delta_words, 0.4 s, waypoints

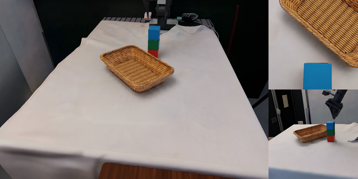R 95 264 877, -10 86 -50, -97 2 23, 74. Camera 453, -2 62 79, 100 3 0

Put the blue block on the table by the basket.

R left 1 down 10 tipaway 2
